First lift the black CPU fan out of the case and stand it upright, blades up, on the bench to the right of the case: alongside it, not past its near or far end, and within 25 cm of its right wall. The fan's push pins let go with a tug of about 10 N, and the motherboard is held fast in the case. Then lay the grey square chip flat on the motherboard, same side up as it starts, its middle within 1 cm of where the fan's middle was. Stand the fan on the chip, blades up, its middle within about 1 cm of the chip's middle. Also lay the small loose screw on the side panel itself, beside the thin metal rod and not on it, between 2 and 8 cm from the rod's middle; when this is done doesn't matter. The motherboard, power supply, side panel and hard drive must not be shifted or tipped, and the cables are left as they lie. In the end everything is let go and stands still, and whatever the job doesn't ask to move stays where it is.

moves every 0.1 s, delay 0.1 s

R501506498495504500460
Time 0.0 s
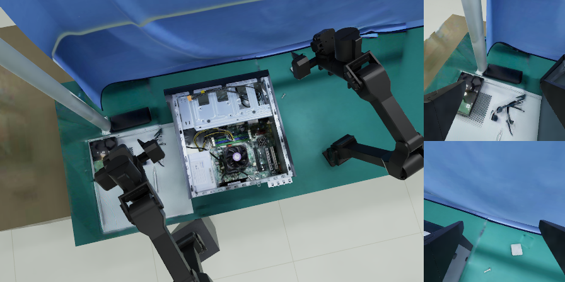C580 R570719363462566565586499551087 L441721282458562566585503552086

R502512496490507501460
R504521491482513501464
R506529488476518501485
R506532487473521502506
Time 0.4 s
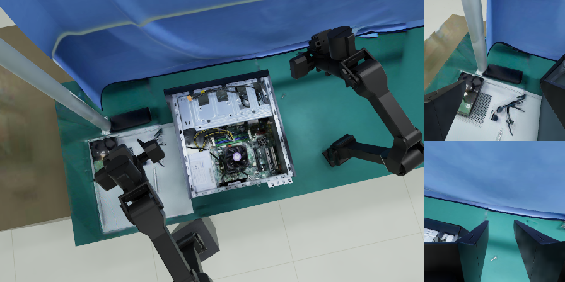C580 R572726360470577557592507539032 L441721281457562566585503552086

R506533488472522502500
R504533488472521501500
R503533487472521502500
R502533488473521502500
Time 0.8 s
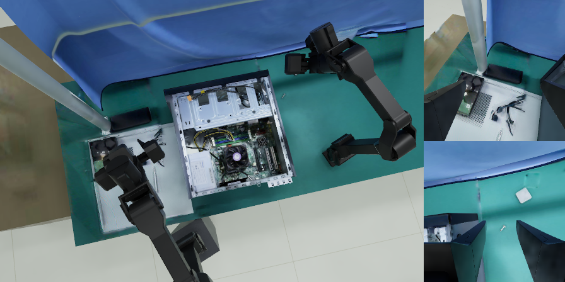C580 R575740355483594531599516505034 L440721281457562566585503552086

R502532489473521502500
R500532490472521501500
R499532491472521502500
R496546489476518502500
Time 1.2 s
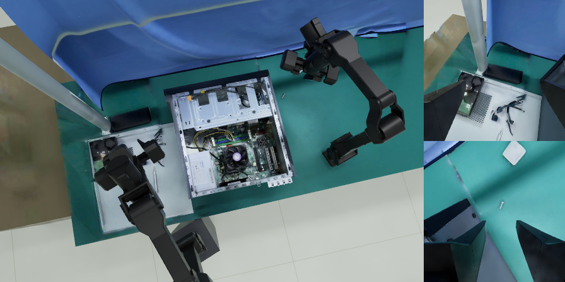C580 R576754349487599497595512470034 L440721281457562566585503552086

R493560489479516501500
R490562490482512501500
R490554493485511501500
R492536496490508501500
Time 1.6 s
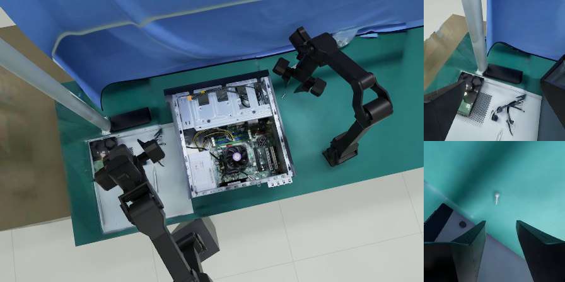C580 R574776344483595473586501449034 L440721281457562566585503552086

R494523498494505500500
R497509500498502500500
R498503500
hold
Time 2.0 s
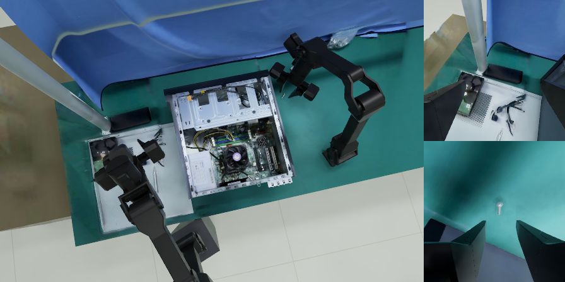C580 R572784342481592467583497444034 L440721281457562566585503552086

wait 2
R500501501500501501488
R500503500500502501488
R499504500
R500505499
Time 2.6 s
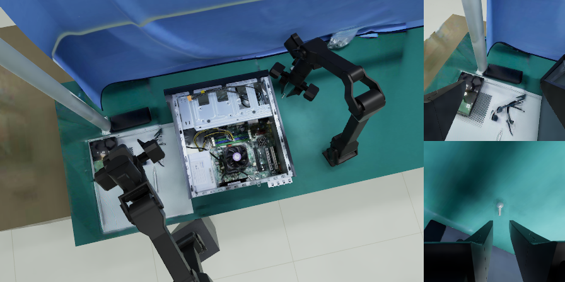C580 R572785342480592467582498443021 L440721281457562566585503552086

R499504499500501500500
R500505500
R500505500500501500500
R500505500500501500500
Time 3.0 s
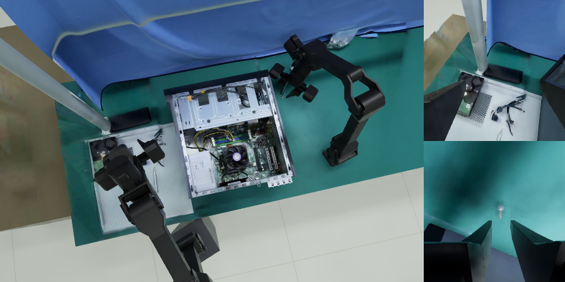C580 R571787342480592468581498441021 L440721281457562566585503552086

R500503500
R500503500
R500504500
R499505500
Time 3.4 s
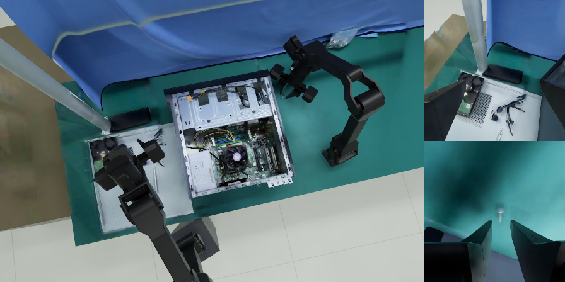C580 R571788342479592468581497441021 L440721281457562566585503552086

R499505500
R500504500
R500504500
R500505500
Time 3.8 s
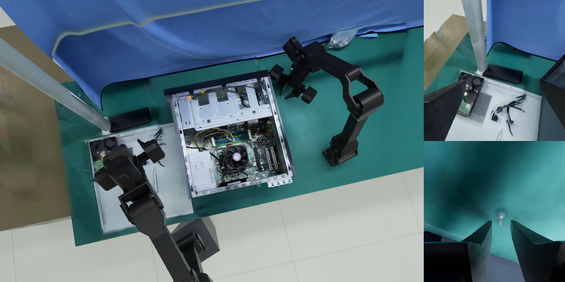C580 R571790342479592468581497441021 L440721281457562566585503552086

R500505499
R500504500
R500500500
R500500500
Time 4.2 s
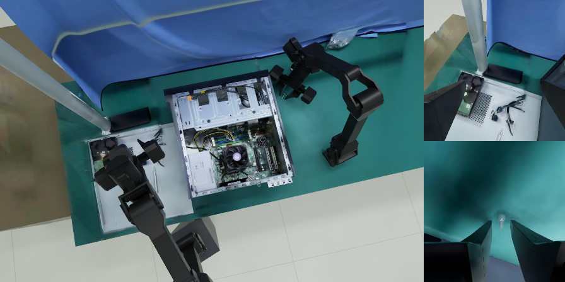C580 R571791342479592468581498441021 L440721281457562566585503552086

R500499500
R500500500
hold
hold
R500500501501500500479
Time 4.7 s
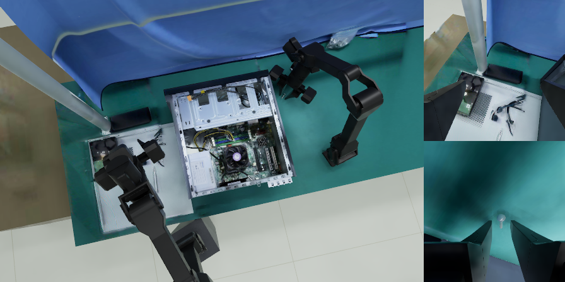C580 R571791342479592468581498441021 L440721281457562566585503552086

R500500500501500500479
R502495500501498500493
R504489501501497500500
R508474502504492499500
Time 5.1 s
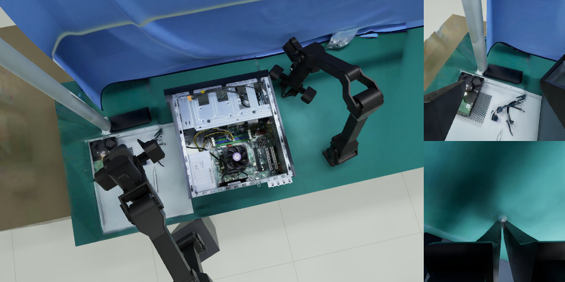C580 R572790342479593468581498442001 L440721281457562566585503552086

R511462503506488499500
R513457504507486499499
R513458504506487499499
R510469503505491499499
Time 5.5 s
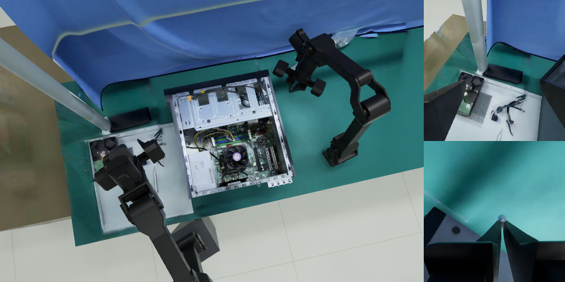C580 R576775344485595472590501455001 L440721281457562566585503552086

R507480502503494499499
R502491501501497500499
R500496501
hold
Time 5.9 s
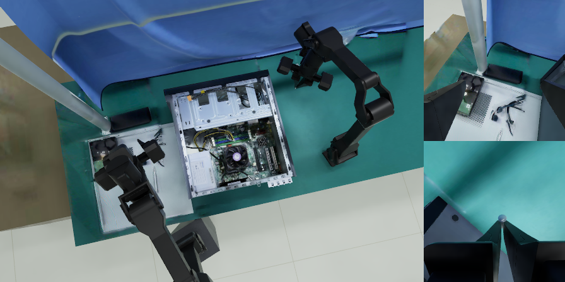C580 R578768345488596474593501463001 L440721281457562566585503552086

hold
hold
R499494500
R498488500501499501499
R493471499504498504499
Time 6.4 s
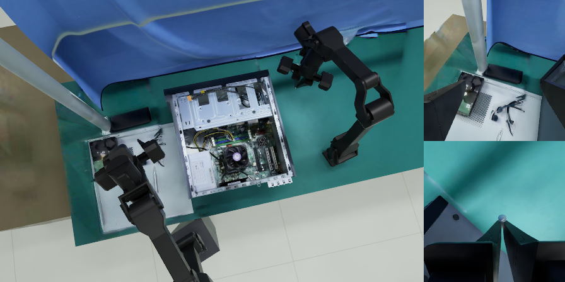C580 R578767345488596474593502463001 L440721281457562566585503552086

R489459496505497507499
R479449491510496512499
R472446486513496516499
R464452476510495516499
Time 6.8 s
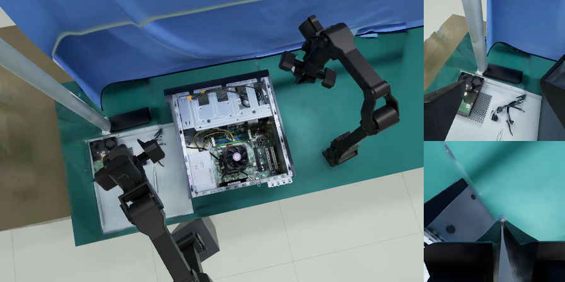C580 R572750342477596482593516468001 L440721281457562566585503552086

R458459470505495514499
R453474463500494508499
R451484459497495504499
R451495456494496499499
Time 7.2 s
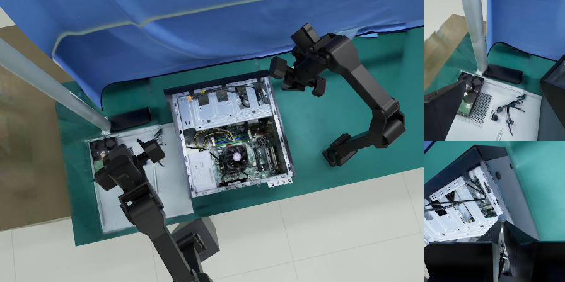C580 R554736330464592486591532476001 L440721281457562566585503552086

R451502456492496497499
R452506456493496497499
R452508456495496497499
R451507456498496500499
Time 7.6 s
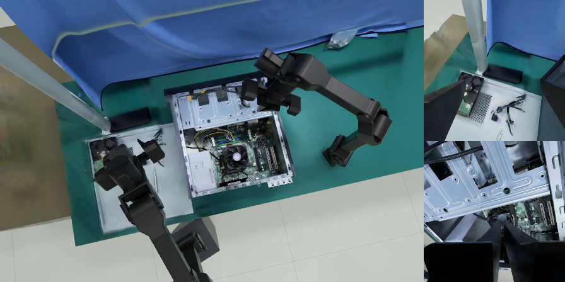C580 R535737311468592475594527478001 L440721281457562566585503552086

R451508456500497502499
R451507457501497504499
R450507457501497505499
R450508457500497505499
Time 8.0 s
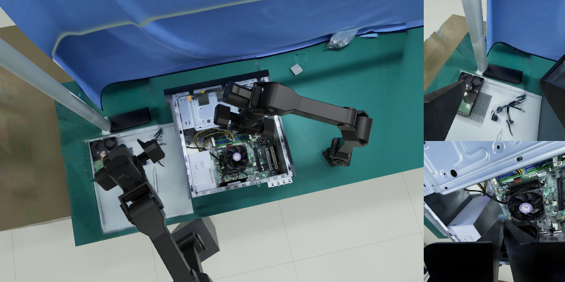C580 R515741293467591474594529483001 L440721281457562566585503552086

R450507457500497505499
R456506462501497505499
R463505467501497504499
R475503478500499503499
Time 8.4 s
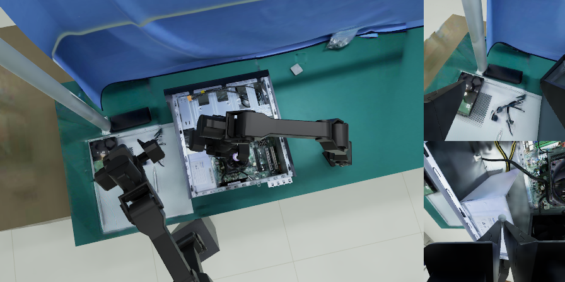C580 R496744276463589473593535488001 L440721281457562566585503552086

R483501486500499503499
R492501494
R498500498
hold
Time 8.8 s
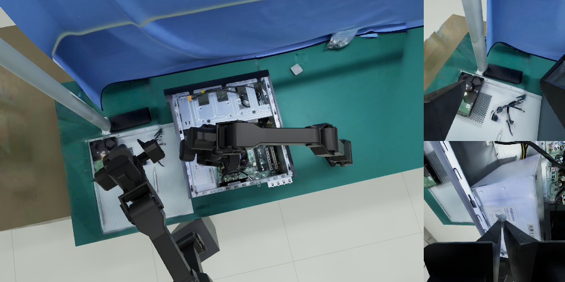C580 R491745271461588472592538489001 L440721281457562566585503552086

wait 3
R500502500
R500503500
R500505500
R500504500
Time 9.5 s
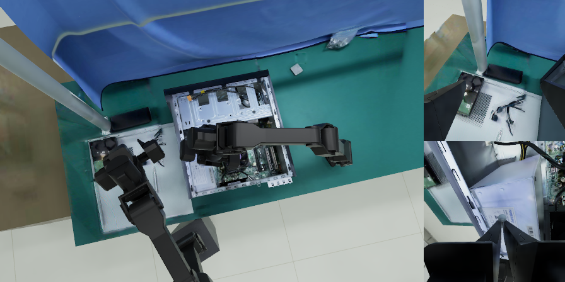C580 R491746271461588472592538489001 L440721281457562566585503552086

R500505500
R500504500
R499504500
R500505500
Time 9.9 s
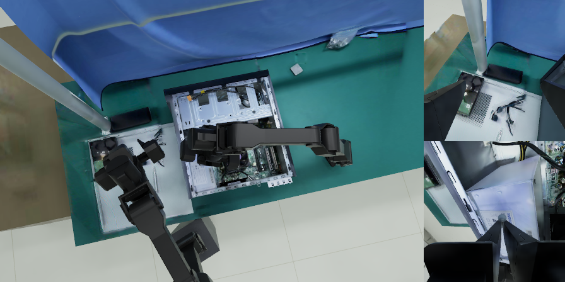C580 R491748271461588472592538489001 L440721281457562566585503552086

R500504500
R500504500
R500504500
R500505500
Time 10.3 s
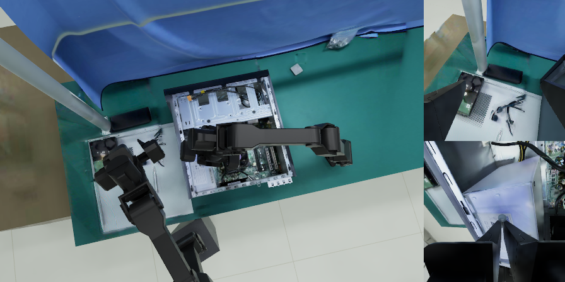C580 R491749271460588472592538489001 L440721281457562566585503552086

R500505500
R500500500
hold
hold
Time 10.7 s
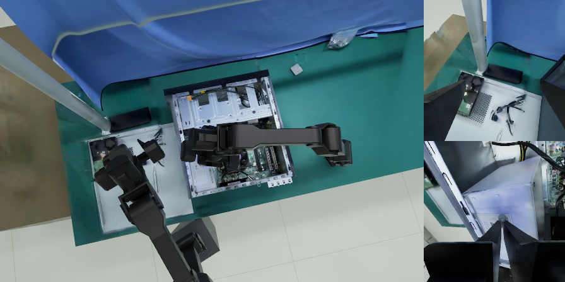C580 R491749271460587472592539489001 L440721281457562566585503552086

hold
hold
R498499500500500501514
R496498501500500501512
R496499501500500500510
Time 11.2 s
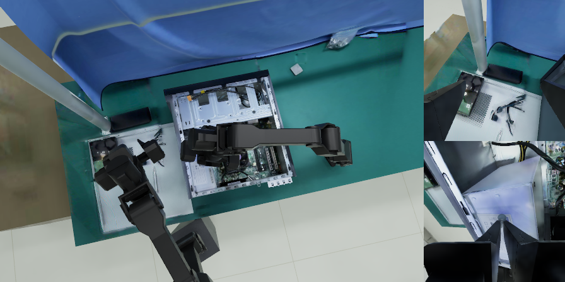C580 R490749271459587472591539489010 L440721281457562566585503552086

R499500500
hold
hold
hold
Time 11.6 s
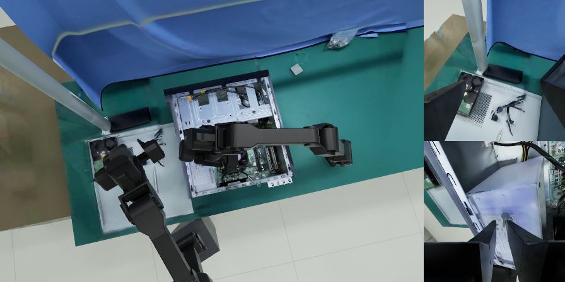C580 R490749272460587472592538489012 L440721281457562566585503552086

R503495501
R505489503
R513486506502499499500
R520484508504497499500
R537488512509492496500
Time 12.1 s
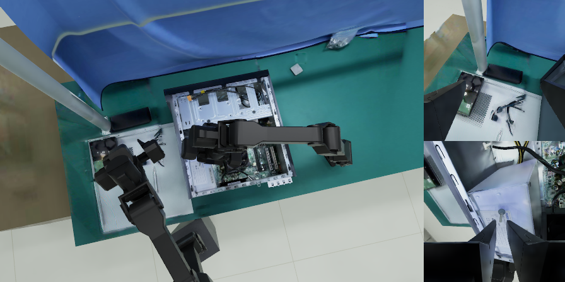C580 R493745273461588473592538490012 L440721281457562566585503552086

R551495514514489493500
R555503513517486490540
R552507512519485490540
R539522509513490490540
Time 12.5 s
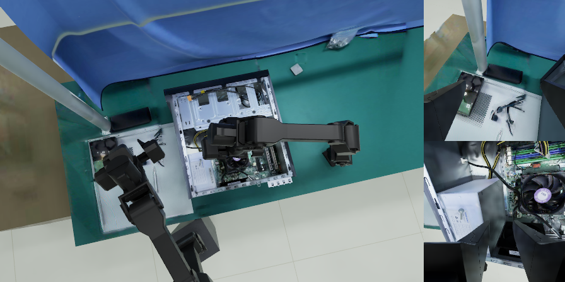C580 R512743279473595485595528512037 L440721281457562566585503552086

R527537506508494490538
R513546503504499491525
R504546501503499492507
R500534500501500495500
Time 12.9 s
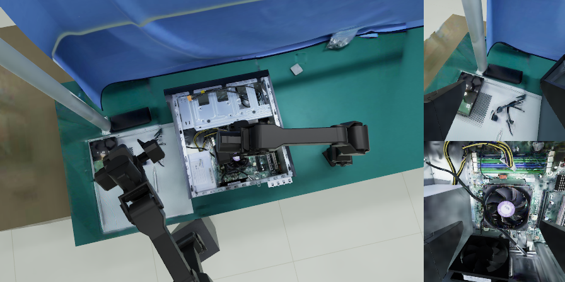C580 R523758281487599494596514523087 L440721281457562566585503552086

R500522500500500497500
R500508500
R500503500
hold
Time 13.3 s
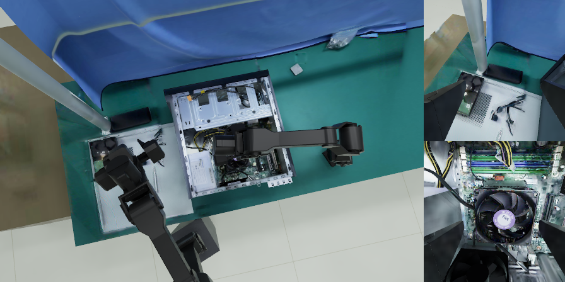C580 R523766281491599495597510523087 L440721281457562566585503552086

hold
R500501499
R500503499
R501504499500501500500
R501504498
R500504498
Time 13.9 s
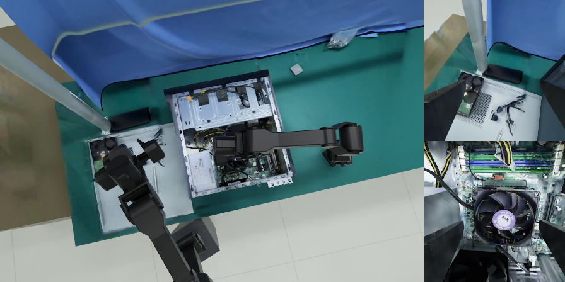C580 R523767281491599495597510523087 L440721281457562566585503552086

R500504499500501500500
R500505500
R500505499
R500503500
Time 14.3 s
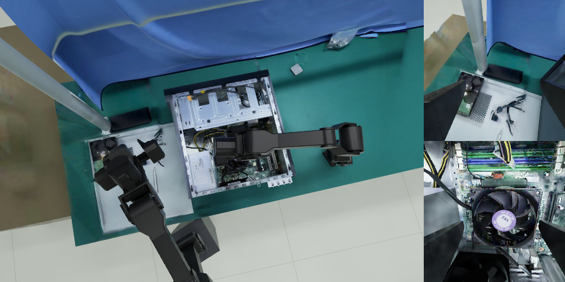C580 R523768281491599495597510521087 L440721281457562566585503552086

R501504499
R500504499
R501505499
R501505500
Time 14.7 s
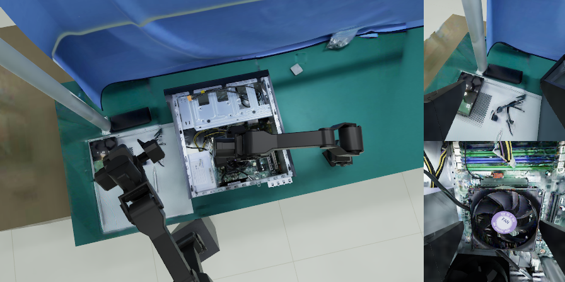C580 R523770280491599495597510521087 L440721281457562566585503552086

R500504501
R500503500
R500504500
R501506500
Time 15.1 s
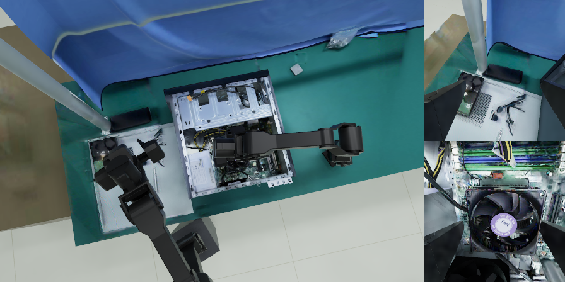C580 R523771280491599495597510521087 L440721281457562566585503552086

R500505500
R500504500
R500504500
R500504500
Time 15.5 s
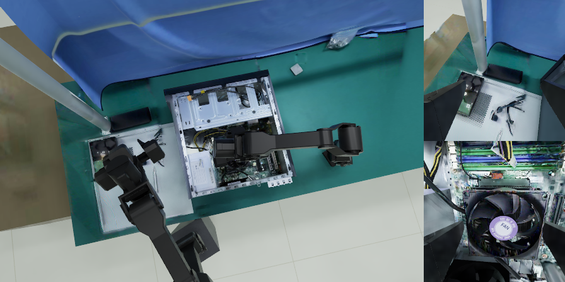C580 R523773280491599495597510521087 L440721281457562566585503552086

R501505500
R500505500
R500503500
hold
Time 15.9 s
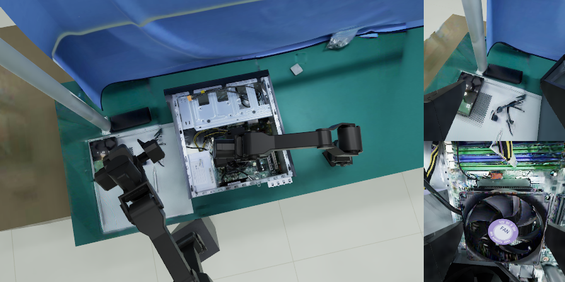C580 R523775280491599495597510521087 L440721281457562566585503552086

hold
hold
R500500500500500500460
R500500500500500500460
R500500500500500500460
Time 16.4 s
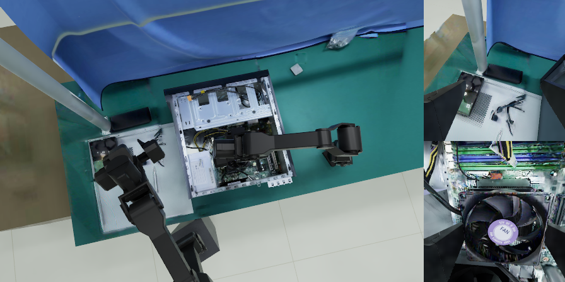C580 R523775280491599495597510521079 L440721281457562566585503552086

R500500500500500500460
R500500500500500500460
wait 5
R500498500
R499496500
R500494500
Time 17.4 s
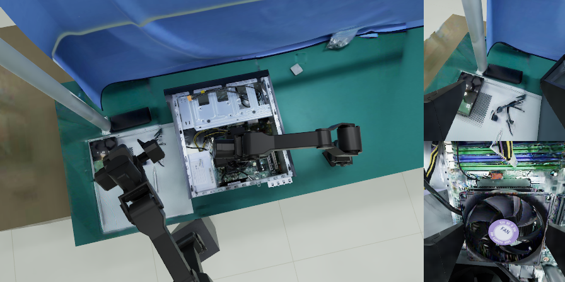C580 R523775280491599495597510521078 L440721281457562566585503552086

R500492500
R499481500
R499472500
R499453500
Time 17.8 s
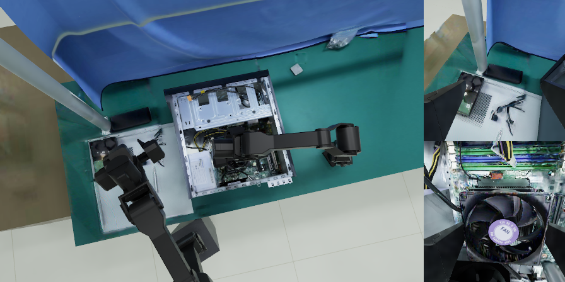C580 R523771280492600495597509521078 L440721281457562566585503552086

R500445500
R499436500500501505490
R501435501500500509490
R510442508501500513490
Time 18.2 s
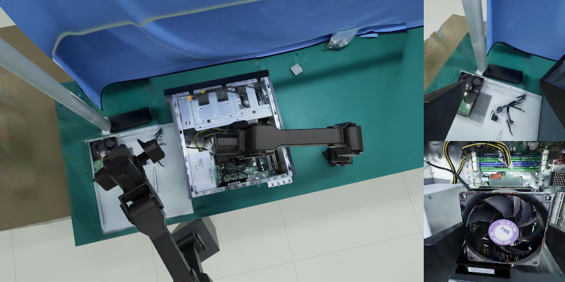C580 R522749280488599495597513521078 L440721281457562566585503552086

R519447515501500515490
R533466525501500511490
R544479532502500506490
R552492537504500503490
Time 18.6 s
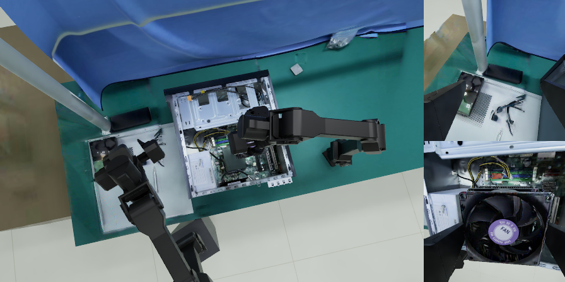C580 R531730288472596496594528521078 L440721281457562566585503552086

R554497538504500502490
R555499539505500502490
R553499539507500503490
R554499539509501503490 L506501499498502500460
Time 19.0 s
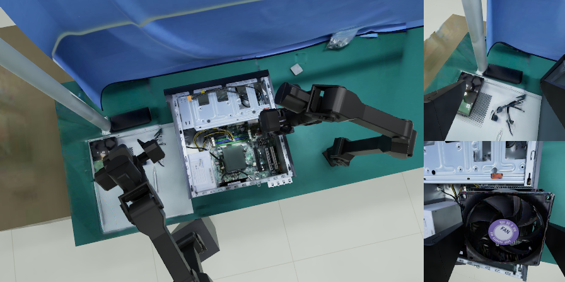C580 R552728304469595502593530522078 L440721281457562566585503552086

R554500539510501502490 L512503498496503499460
R553504538509501499490 L526505495491507498462
R551509537508501496490 L537508494487511498484
R541525528500501490490 L551511491482516497505
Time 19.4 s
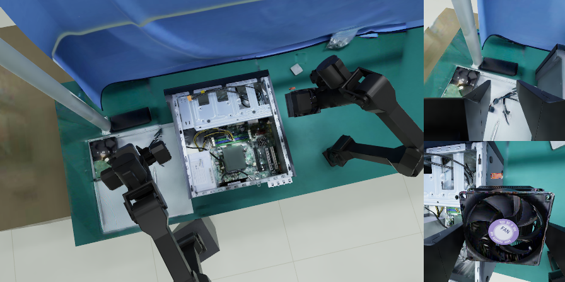C580 R573729321468594514593528524078 L448722280463568563589505546031

R532538521493500486490 L559513489479518496500
R517548510485500485490 L562514489478518496500
R509551503482500485490 L562514489478518496500
R502555500488500491490 L559518489478519496500
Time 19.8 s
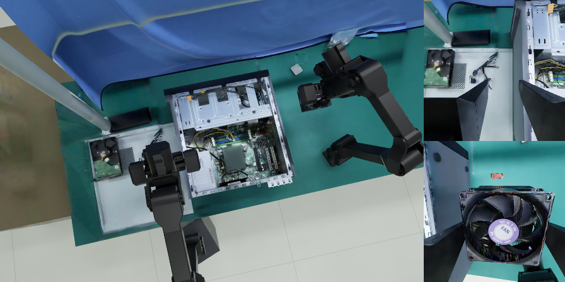C580 R585745327486599502596513523078 L471726275481586548597510520034

R501560500495500496490 L557524489477519496500
R500557500 L543531493479517497500
R500551500 L531535496481516497500
R500534500 L515528498487511498500
